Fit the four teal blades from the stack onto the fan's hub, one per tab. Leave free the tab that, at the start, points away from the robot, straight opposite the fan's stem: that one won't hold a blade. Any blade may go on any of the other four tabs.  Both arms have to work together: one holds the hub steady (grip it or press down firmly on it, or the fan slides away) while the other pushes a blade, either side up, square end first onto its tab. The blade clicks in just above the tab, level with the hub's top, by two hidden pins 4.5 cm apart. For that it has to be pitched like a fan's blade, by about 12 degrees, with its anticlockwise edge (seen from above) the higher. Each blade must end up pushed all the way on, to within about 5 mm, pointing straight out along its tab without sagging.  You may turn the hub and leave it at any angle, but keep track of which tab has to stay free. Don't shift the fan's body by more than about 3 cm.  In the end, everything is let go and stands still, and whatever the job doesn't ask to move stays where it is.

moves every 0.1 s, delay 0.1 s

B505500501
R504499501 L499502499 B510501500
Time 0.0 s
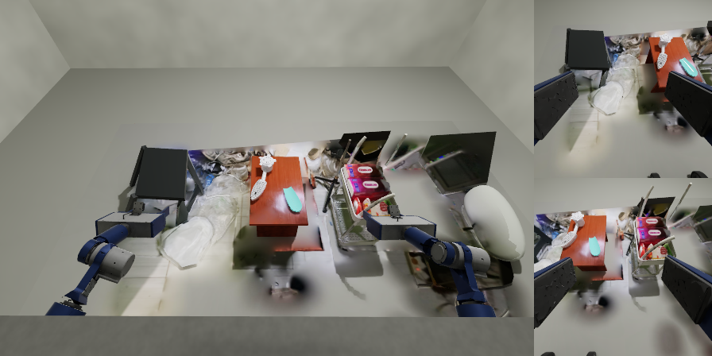C550 R595685363500568573600500500087e598634234 L406683366501566575600502497086e398634237 E500550

R504498501 L499501499 B515501500
R503499500 B518501500
R503499500 B519502500
R503499501 B518502500
B518502500
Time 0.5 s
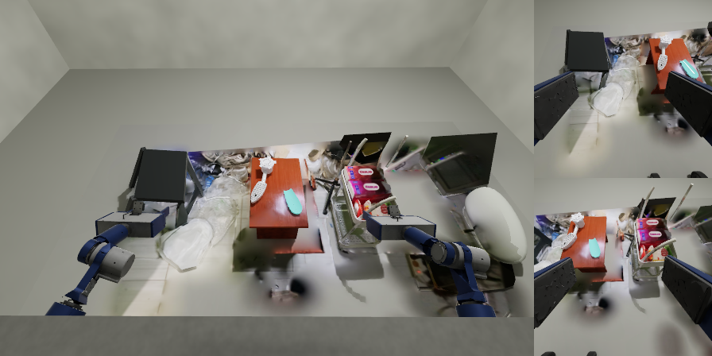C550 R596685366498568573600500502087e601634237 L407683367500566575600502499086e401634236 E500550

B518502500
B519502500
B519502500
B519502500
B519502500
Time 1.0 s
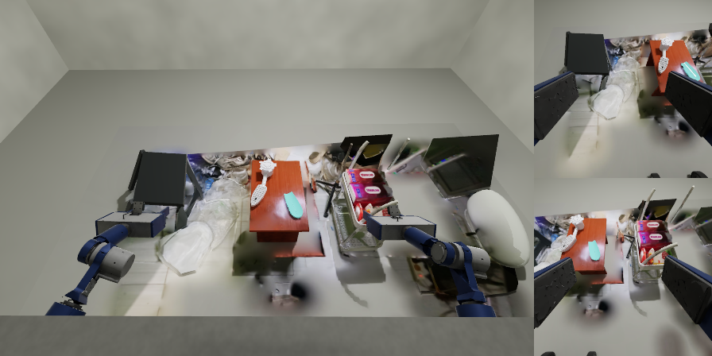C551 R598685362499568573600500502087e603633234 L408682364500566575600502498086e403633233 E500550

B518502500
B518502500
B518502500
B519502500
B519502500
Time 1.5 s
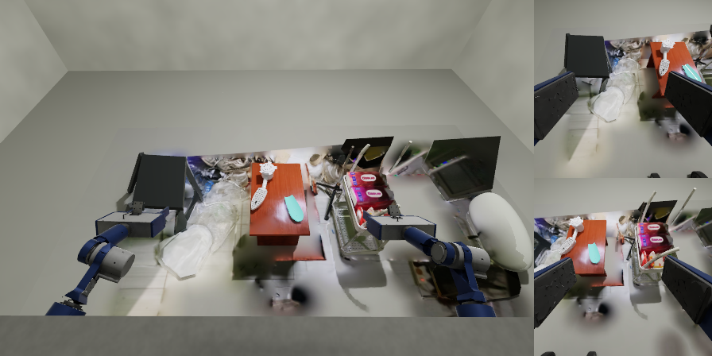C550 R594686368499568573600500501087e598635240 L404684371501566575600502498086e398635240 E500550

B519502500
B519502500
B518502500
B518502500
B518502500
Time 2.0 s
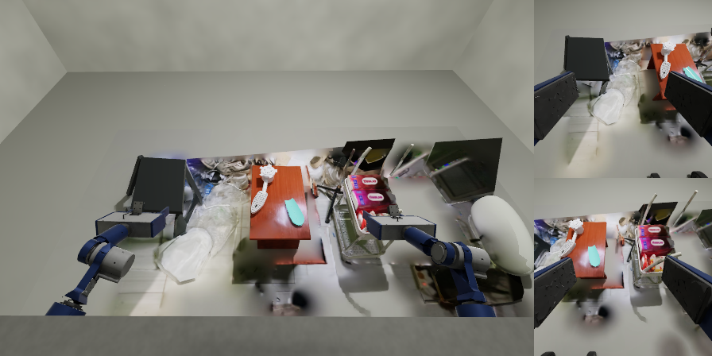C551 R589689362499568573600500501087e594638233 L400687363500566575600502498086e394638233 E500550

B519502500
B519502500
B519502500
B519502500
B519502500
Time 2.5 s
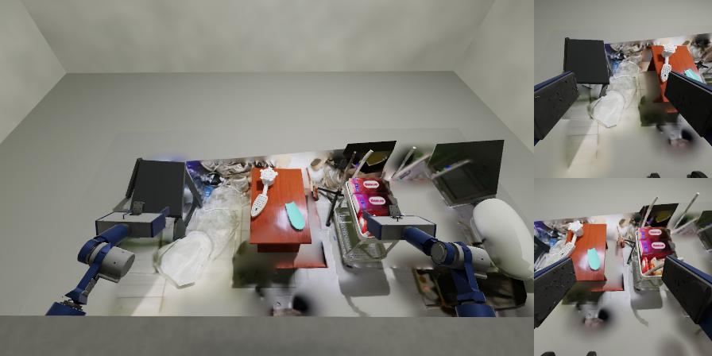C550 R597687365499568573600500501087e601636236 L408685368501566575600502497086e401636238 E500550

B518502500
B518502500
B518502500
B519502500
B519502500
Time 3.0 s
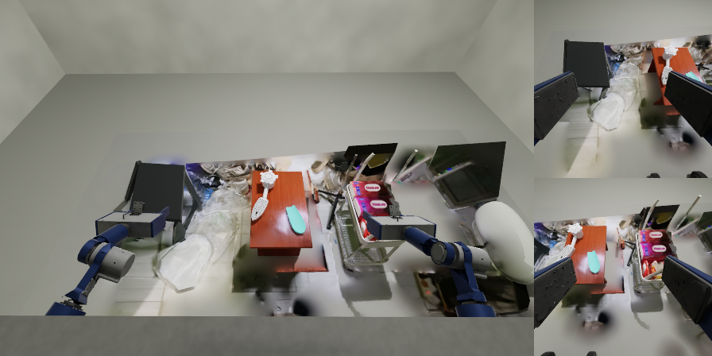C551 R598681363498568573600500502087e604630235 L408679363500566575600502499086e404630233 E500550

B519502500
B519502500
B519502500
B518502500
B518502500
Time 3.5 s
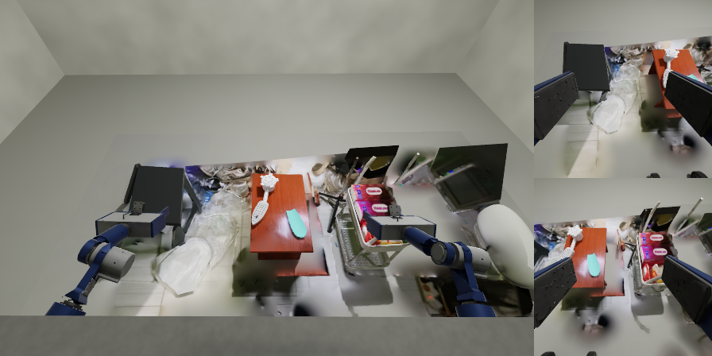C551 R593688361500568573600500500087e595637232 L403686366501566575600502497086e395637236 E500550

B518502500
B519501500
B519501500
B519502500
B519502500
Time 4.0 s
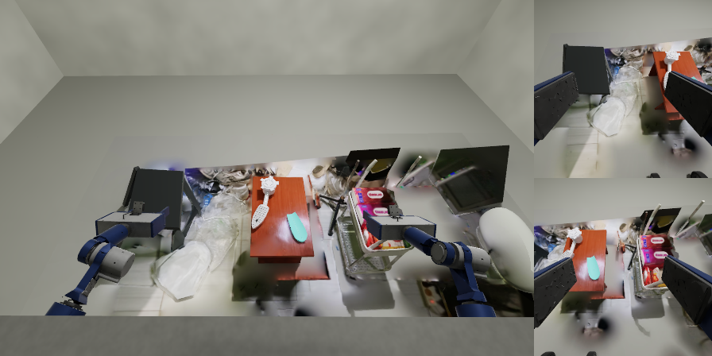C550 R594683366498568573600500502087e599632237 L404681366500566575600502499086e399632236 E500550

B519502500
B519502500
B519502500
B518502500
B518502500
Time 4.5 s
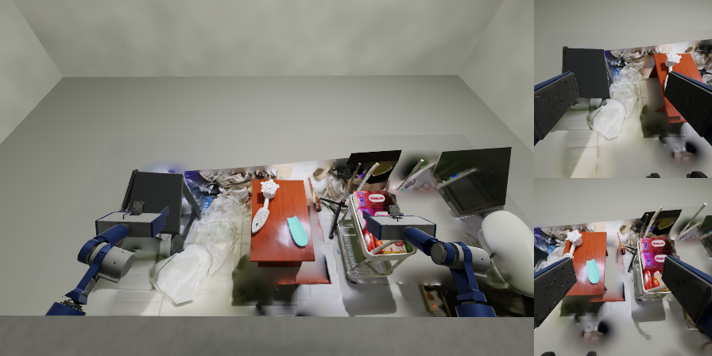C551 R596685364499568573600500502087e601634235 L407683365500566575600502498086e401634235 E500550

B518502500
B518502500
B519502500
B519502500
B519502500
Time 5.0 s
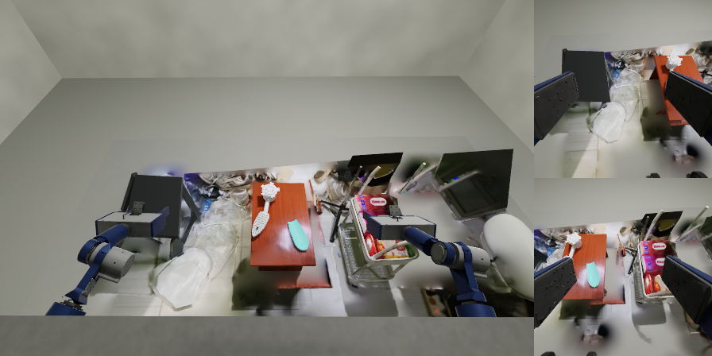C551 R594688363499568573600500501087e598637234 L404686366501566575600502498086e398637235 E500550

B519502500
B518502500
B518502500
B518502500
B519502500
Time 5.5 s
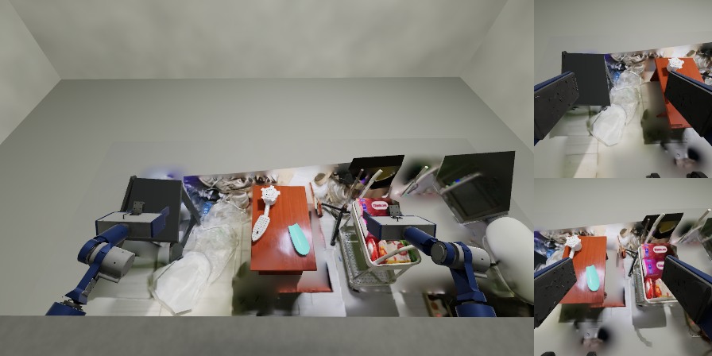C551 R596688364499568573600500501087e599637235 L407686367501566575600502497086e399637237 E500550

B519502500
B519502500
B519502500
B518502500
B518502500
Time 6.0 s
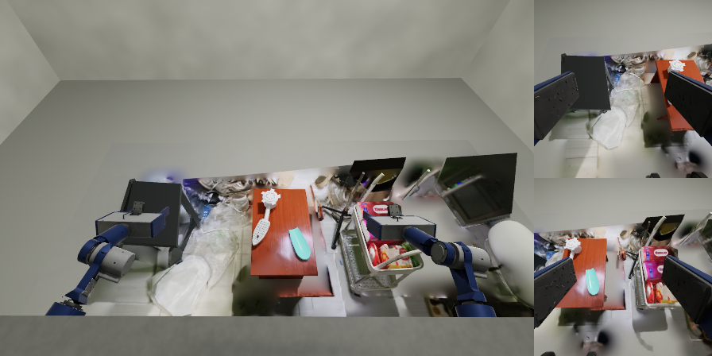C550 R597682363499568573600500501087e601630234 L408679365501566575600502498086e401630235 E500550

B518502500
B519502500
B519502500
B519502500
B519502500
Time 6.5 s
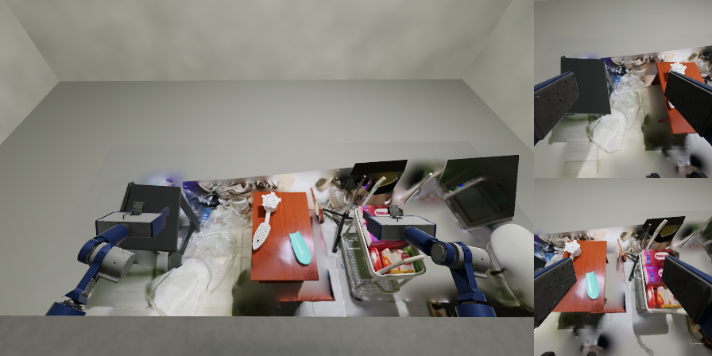C550 R596686365499568573600500501087e601634236 L407684367500566575600502498086e401635237 E500550

B519502500
B518502500
B518502500
B518502500
B519502500
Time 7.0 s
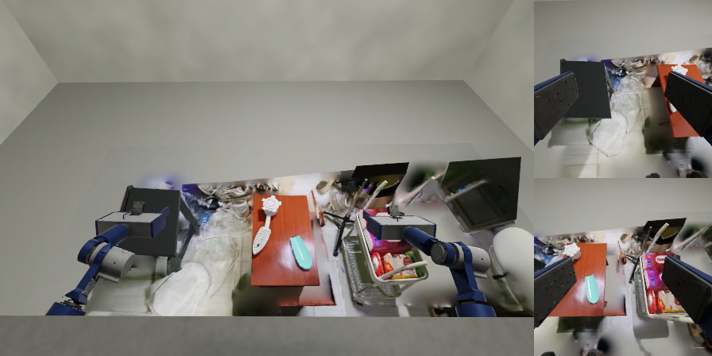C550 R595685366499568573600500501087e599634237 L405683369501566575600502497086e399634238 E500550

B519502500
B519502500
B519502500
B518501500
B518501500
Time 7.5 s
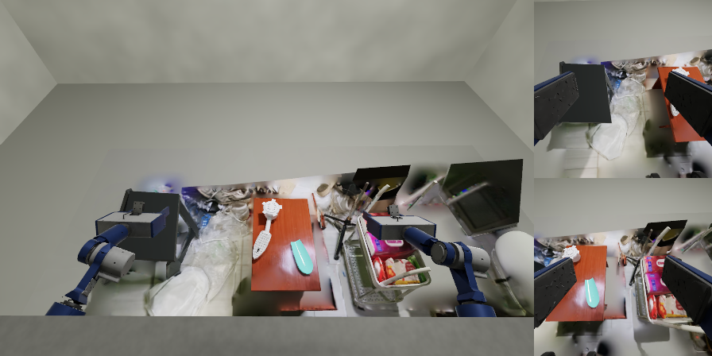C551 R597687365499568573600500501087e601636236 L407685367500566575600502498086e401636237 E500550

B518502500
B519502500
B519502500
B519502500
B519502500
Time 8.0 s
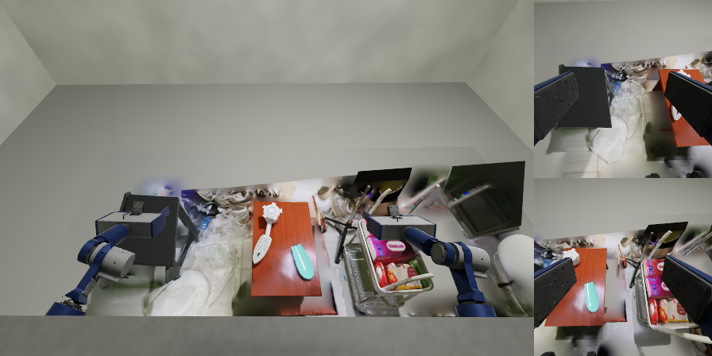C550 R594684366500568573600500500087e597632237 L405682370501566575600502497086e397633240 E500550

B519502500
B518502500
B518502500
B518502500
B518502500
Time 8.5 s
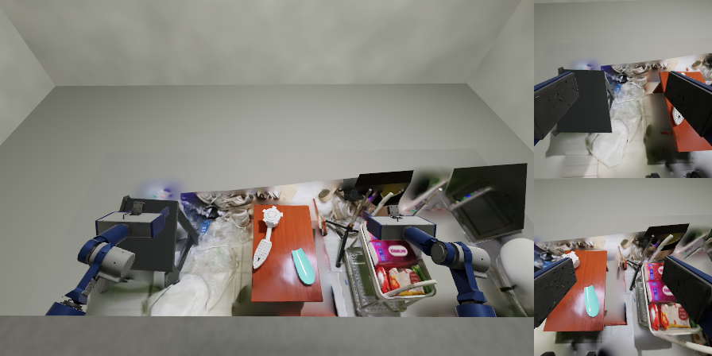C551 R595683368499568573600500501087e599632239 L405681370501566575600502498086e399632240 E500550

B519502500
B519502500
B519502500
B519502500
B518502500
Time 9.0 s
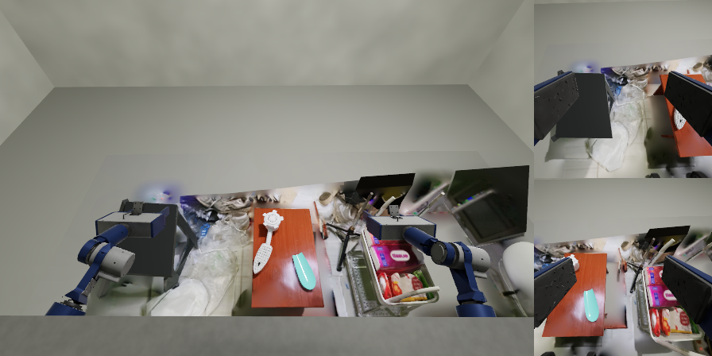C550 R594685366499568573600500501087e598634237 L405683368501566575600502498086e398634238 E500550

B518502500
B518502500
B519502500
B519502500
B519502500
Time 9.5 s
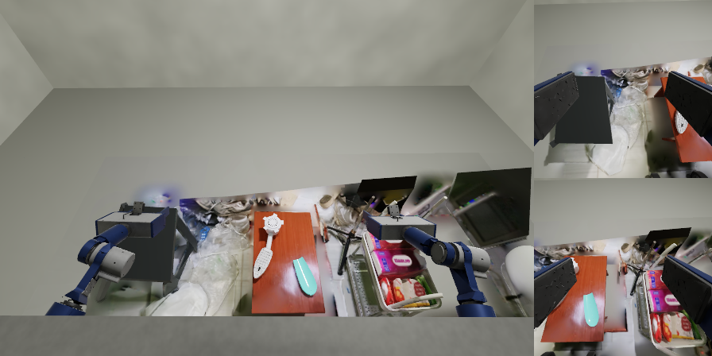C551 R600689363499568573600500501087e604637234 L410687365501566575600502498086e404638235 E500550

B519502500
B518502500
B518502500
B518502500
B519502500
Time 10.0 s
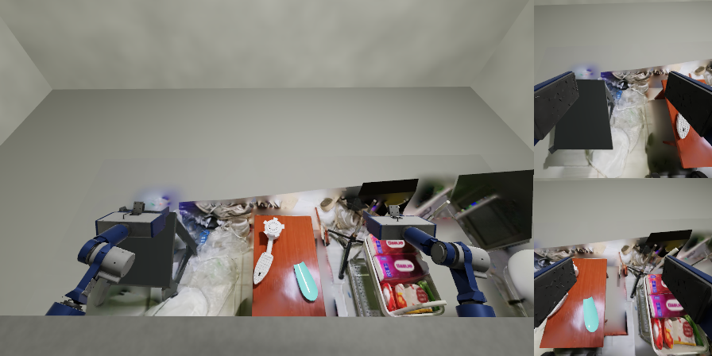C550 R599685368500568573600500500087e602634239 L409683372501566575600502497086e402634242 E500550

B519502500
B519502500
B519502500
B518502500
B518501500
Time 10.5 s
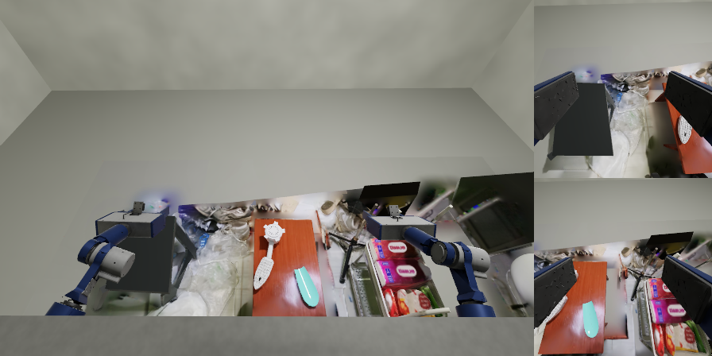C551 R594686363499568573600500501087e599635234 L405684365501566575600502498086e399635234 E500550

B513501500
B509501500
hold
hold
hold
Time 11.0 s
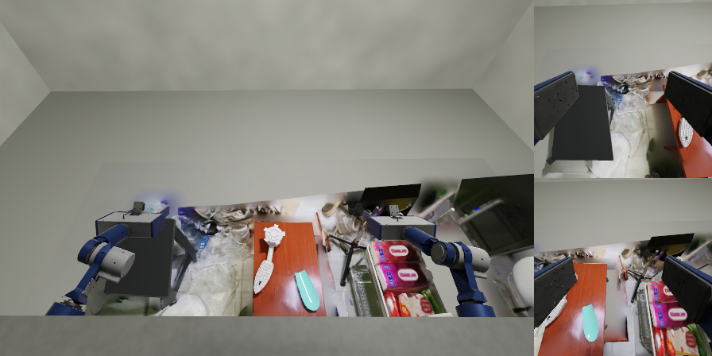C550 R595685367499568573600500501087e599634238 L406683368500566575600502498086e399634238 E500550

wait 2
R500501500e500500500
R499503500500502502500e499500501
R499505501499503504500e499500503
R499509502498504505500e498500505
R498512503498507507500e497500507
R496514503497508508500e497500508
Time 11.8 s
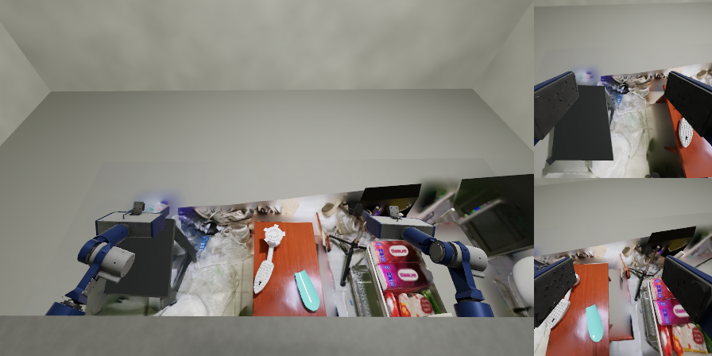C550 R595689367499570572600506495087e599634239 L406683368500566575600502498086e399634238 E500550

R495516503497509509500e496500509
R495518503497510511500e495500510
R493520503496511512500e495499511
R492522503496512512500e495499513
R491524503495513513500e494499514
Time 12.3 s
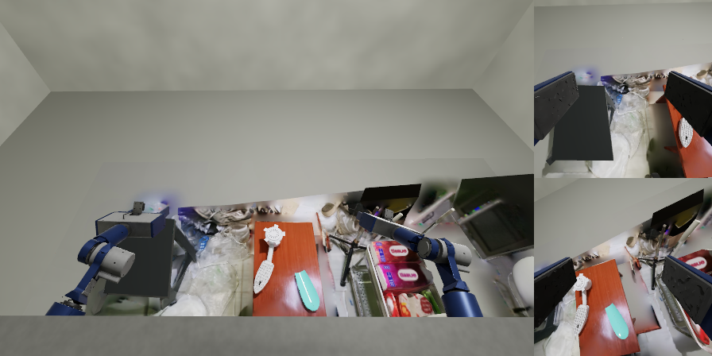C550 R592699369498574567593525475087e597634245 L406683368500566575600502498086e399634238 E500550

R489525502494514514500e494498515
R487525502495515514500e494498516
R485525501494516514500e493497516
R483526500494516514500e492497517
R482526499494517514500e493496517
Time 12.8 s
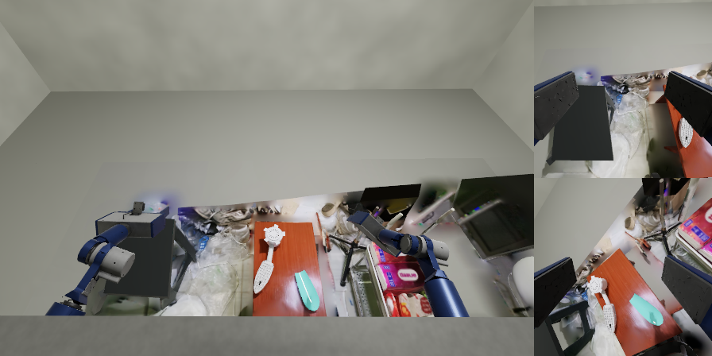C550 R586713369496581559572543446087e593633253 L406683368500566575600502498086e399634238 E500550

R481525497493518514500e493495518
R480524496493517513500e492495518
R478524495492517513500e492494519
R477523494492518513500e492493519
R477521493492519512500e492493518
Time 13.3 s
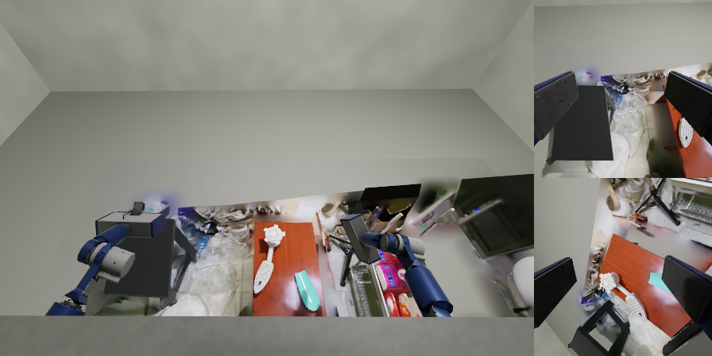C550 R575727367493587549535548420087e589630263 L406683368500566575600502498086e399634238 E500550

R477520490492518511500e491492518
R478518490492518510500e492492517
R479517488492518510500e492491518
R479516487492518509500e492491516
R480515486492518508500e492490517
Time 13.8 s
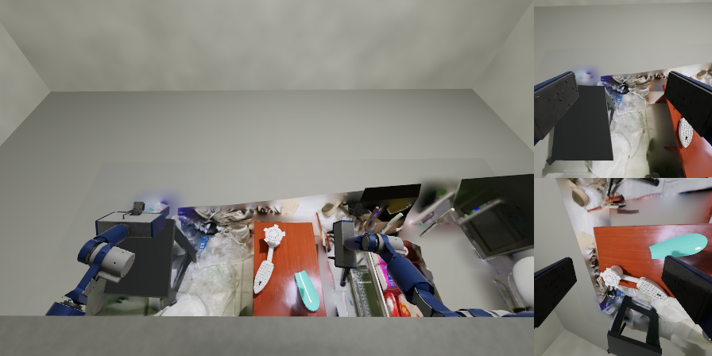C550 R563737361490592538494537407087e585626272 L406683368500566575600502498086e399634238 E500550

R481512486493517507500e493490516
R483511485493516506500e493490515
R485509485493516505500e492489515
R486508484493516505500e492490514
R488507484494515504500e493490513
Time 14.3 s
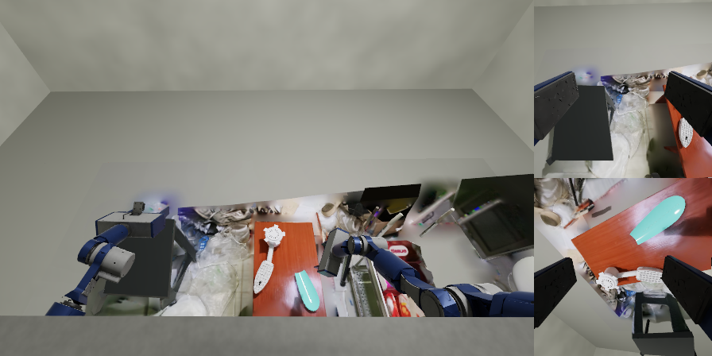C550 R554744352490596528459521411087e581620281 L406683368500566575600502498086e399634238 E500550

R490505484494514503500e493490512
R492504485494513502500e493489512
R493504486495513502500e492490511
R494503486495512502500e494491509
R495502486496511501500e495491509
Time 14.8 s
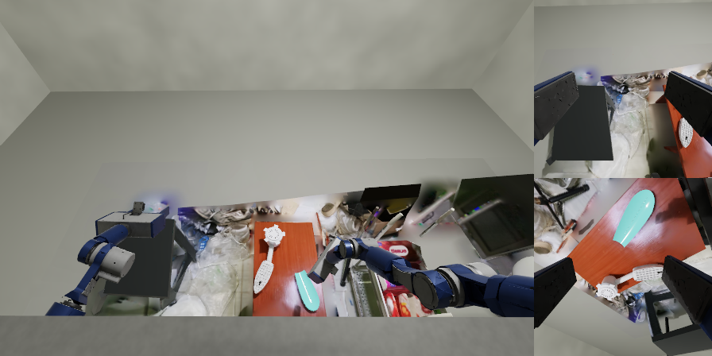C550 R549747343491598519436509424087e577615287 L406683368500566575600502498086e399634238 E500550

R496501488497510501500e496491508
R498501490497508500500e496493506
R499500491497507500500e496494506
R499500491497506501500e498494505
R500500494498505500500e498496503
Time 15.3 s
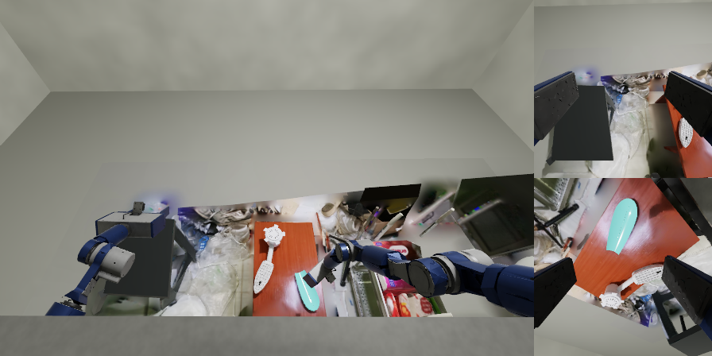C550 R548748337493599514423504436087e575611291 L406683368500566575600502498086e399634238 E500550

R500500496499504500500e498497502
R500500498e499498501
Re499499500
hold
hold
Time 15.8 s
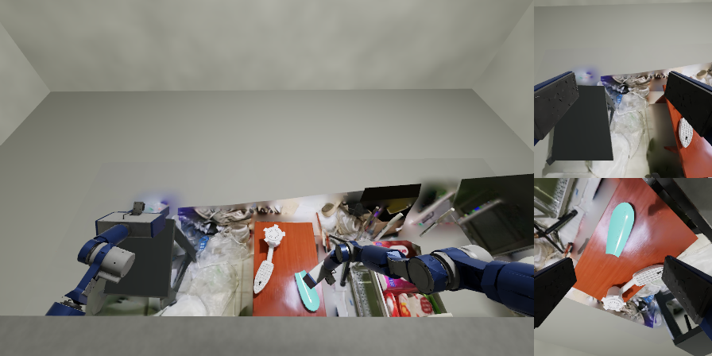C550 R548748335494599513421503439087e575610292 L405683368500566575600502498086e400634238 E500550

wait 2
L501502500e501500501
L504508500499502501500e503500503
L508515501497505502500e505500506
L512521502496507502500e508500509
L516526502496508502500e510500511
L521530501495509502500e512500513
L526533501495511501500e514499515
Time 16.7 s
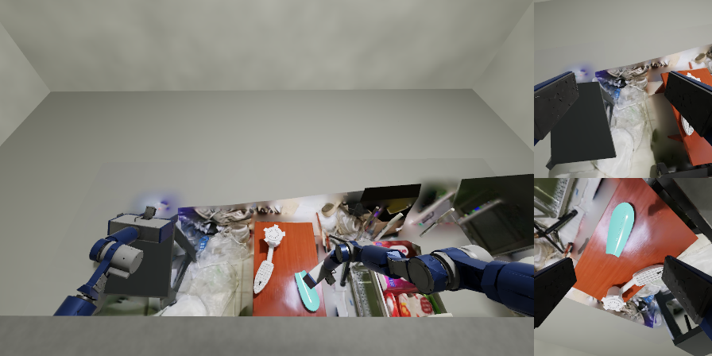C550 R548748335494599513421503439087e575610292 L412695369506571570599506485086e403634242 E500550

L530535499495513501500e516498516
L534534498495513501500e517498518
L538533498496513500500e517497518
L540531496497513499500e517496518
L543527494498513498500e518495518
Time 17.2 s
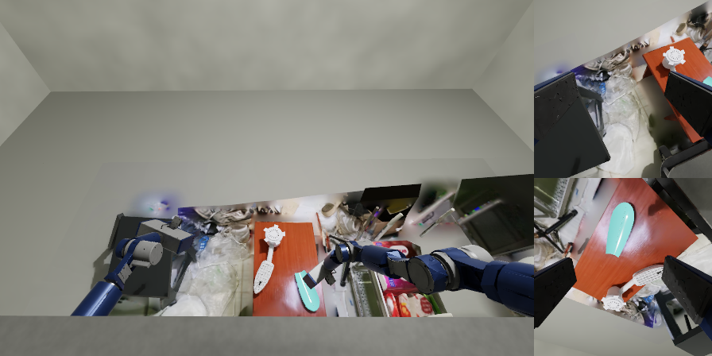C550 R548748335494599513421503439087e575610292 L430714367521577560592506460086e412633252 E500550

L545524493498513498500e518494518
L545521492498513498500e517493518
L544517492499512498500e516493517
L542513492500510498500e514493514
L538510492501509498500e513493512
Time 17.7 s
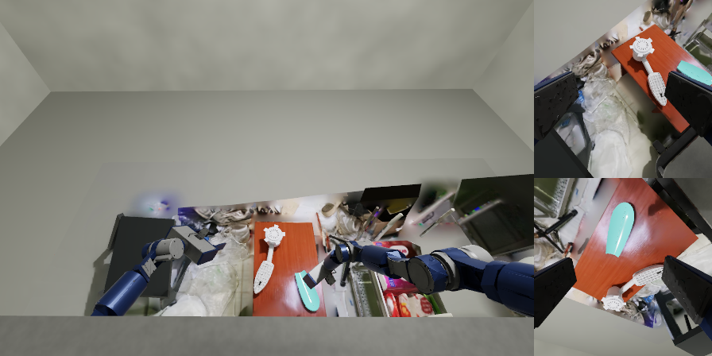C550 R548748335494599513421503439087e575610292 L453726363537578551579502439086e421630261 E500550

L533507492501508498500e511494511
L527504493500506498500e509495509
L520502495500505499500e506496507
L511501497e503497504
L504500499e502499501
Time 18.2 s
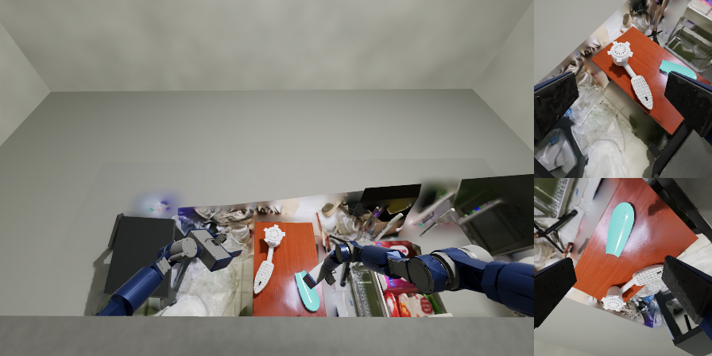C550 R548748335494599513421503439087e575610292 L468730359545577546571501429086e426627265 E500550

hold
hold
hold
hold
R500505499492500496500 L503504503500501499460
R500509498490500495500 L505507506501502499460
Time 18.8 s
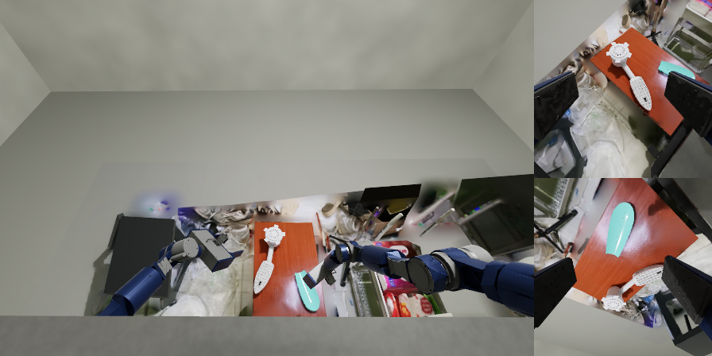C550 R547747336494599511421502439087e574611292 L469730359545576546571501429074e426628265 E500550

R506512496491501495500 L503506503501501499467
R499507499493501497500e480512508 L501503500500500500479
R498503503497500499500e483506503 L501504498499500500492
R498506499 L504507502500501499500
R500508498 L506509506
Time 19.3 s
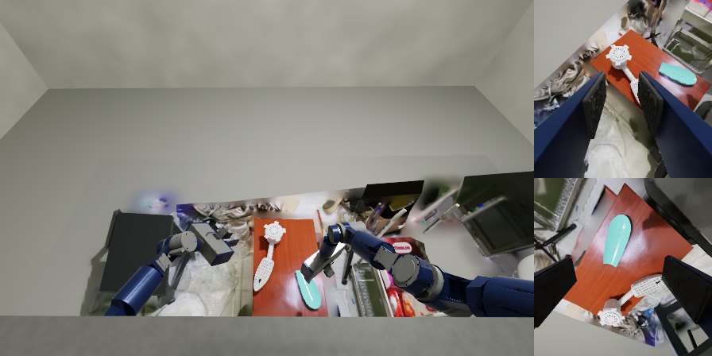C550 R545743334500600500421500438087e565614288 L468724358547575546570501429030e427630260 E500550

R501510499 L506510507501502499500
R501510500 L507509509501502499500
R500510500 L507510508501501498500
R500508500 L506508507
R501508500 L505508507501502499500
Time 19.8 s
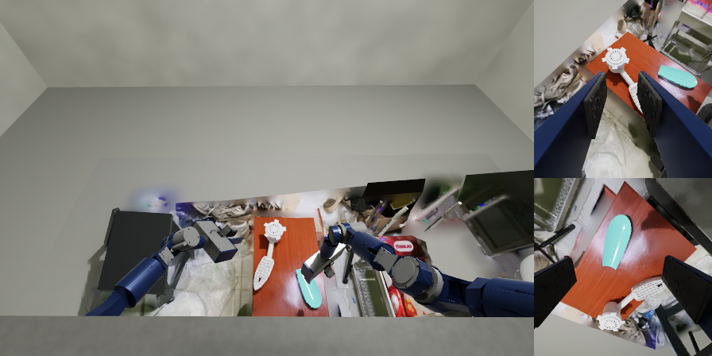C551 R548744330499600500420500440087e567615283 L475725359551574545567500426029e427628265 E500550

R501509500499501500500 L506508508
R501510500 L506509509501501499500
R501510500 L508509508501502498500
R500509500 L507509509
R500508500e497504501 L505508508501501499500
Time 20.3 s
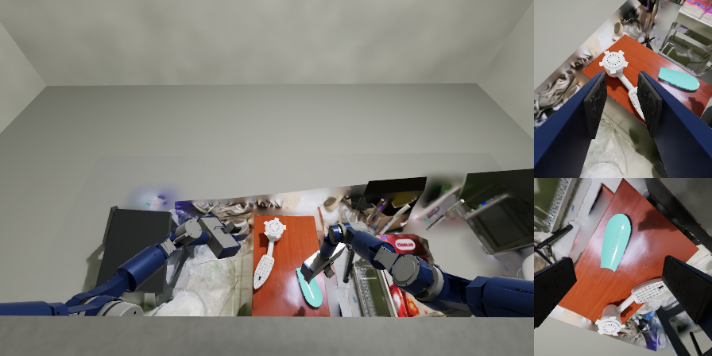C551 R549743332499600500420499440087e568614285 L480725365554572545564499423029e426624275 E500550

R500508500e492509496 L506507508501502499500
R500509499 L506508509501501498500e496499524
R500510499 L506508511501501498500
R498511497 L507510509500502499500
R499511499 L507510508501502499500
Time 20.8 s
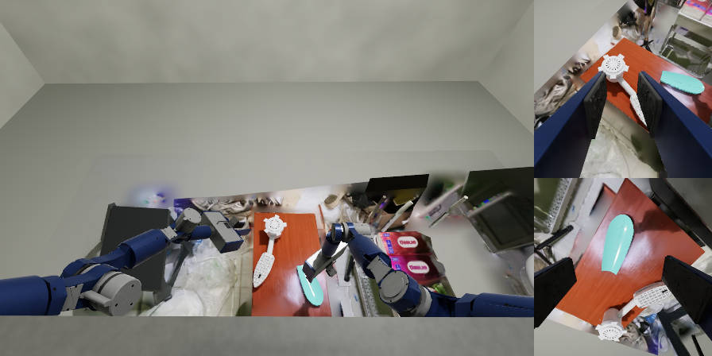C551 R548741330500600500420500440087e558617276 L480723367557570544561500421029e421617284 E500550

R499509499500501500500 L506508507
R500509499 L506509506501501499500
R500509499 L507509507501502498500
R500511500 L507511507500502498500
R499511500 L507511508501502499500
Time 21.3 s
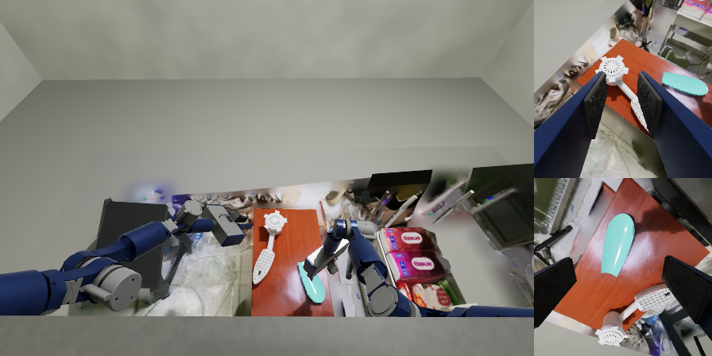C550 R547730334500600500419500441087e551613274 L483712375560568543559499419029e421610291 E500550

R499511499 L507511508501502499500
R500509499 L506509506
R500509499 L506509507501501499500
R500509500 L507510507501502498500
R500511500 L507511507501502498500
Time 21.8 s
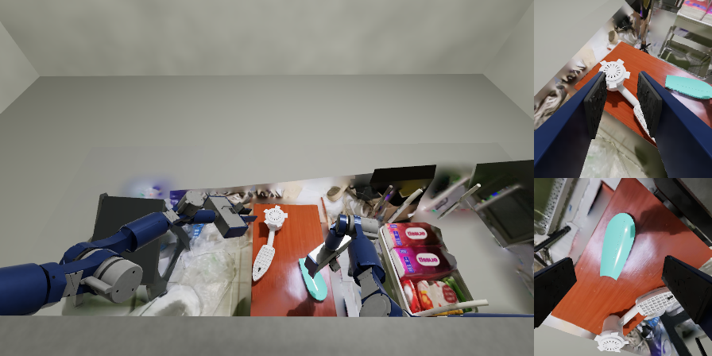C550 R546728333500600500419500442087e545616270 L486710378562566542556499417029e420612294 E500550

R500511500500501500500 L507510508501502499500
R499511500 L507511508501502499500
R500509500 L506509507e502520503
R500509500 L506510506500502499500
R500509500 L507511506501503498500
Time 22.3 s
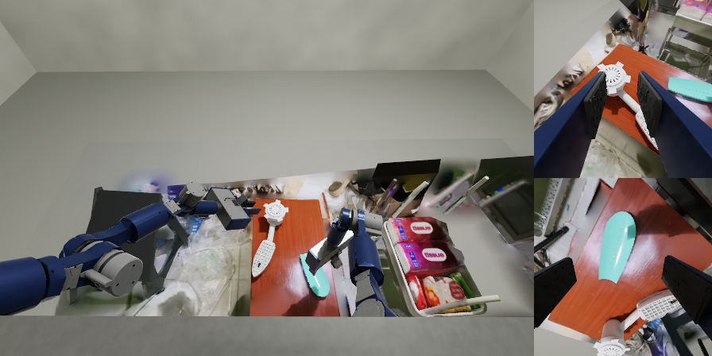C550 R550716335499600500419499442087e545610270 L492699383565564542554499416029e425605297 E500550

R500510499 L508510508501502498500
R500511499 L507511509500502498500
R500511500 L507511509501502498500
R500509500 L506510507
R500509500 L506511507500503499500
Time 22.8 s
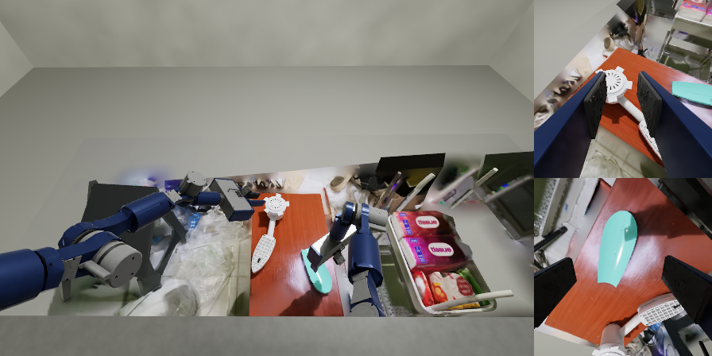C551 R550712333499600500419499441087e542611266 L496694384568561541552500415029e425604297 E500550

R500510500500501500500 L507510508501503499500
R500510500 L508511508501503498500
R500510500 L507511507501501498500
R500507500e495522496 L504508505499502498500
R500507500e496522497 L505508506499503499500
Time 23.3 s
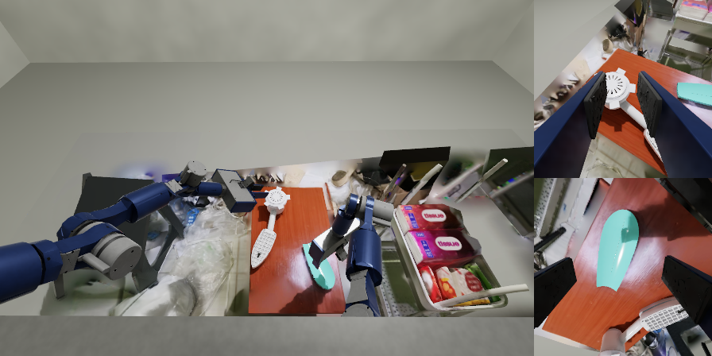C550 R552701331500600500419500441087e541606263 L501684385570559541551500414029e428598297 E500550

R500506500e501517497 L504505505e502511502
R500503500e506513496 L500503502e500505500
R500503500 L502503502500500499500
R501503500e504512497 L502503502e500506501
R500506500 L504506504501501499500
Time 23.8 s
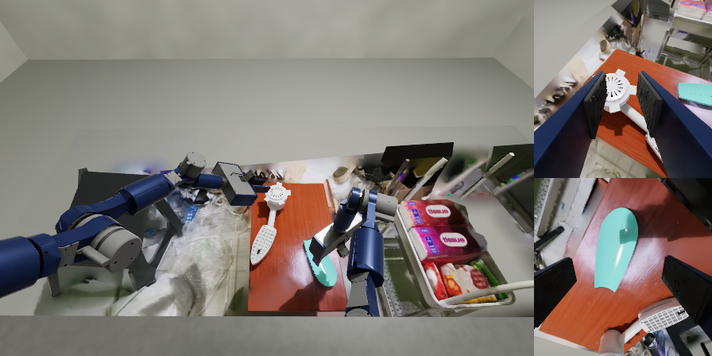C551 R545696333499600500419499442087e534608263 L496679389571559539548499412029e421596301 E500550

R500505500e503515497 L503505503e501508502
R500507500 L504508504500502499500
R501504500e504514498 L504504504e501508501
R500507500 L504506504501500500500
R500505500e500514499 L503504504501501500500
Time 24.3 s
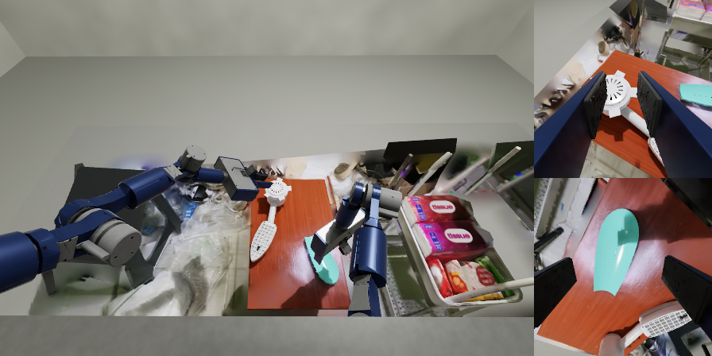C550 R546692333499600500418499442087e536611263 L500675392573557538546500411029e423595304 E500550

Re503515498 L501502502e497508503
R500506500 L504507503500501499500
R501509500 L506508506500501498500
R501509500500501500500 L506510506
R500509500 L506509506501501499500
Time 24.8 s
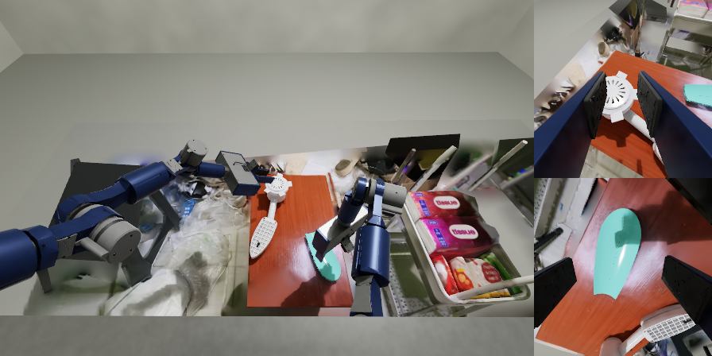C551 R547690330500600499418499443087e537613260 L501673391574556537545500411029e423596302 E500550

R499506500e502517499 L504505504e501511502
R500503500 L501504502499502499500
R501504501 L504505505500503499500
R501509501 L507509507
R500506500e502518500 L504507504e501512502
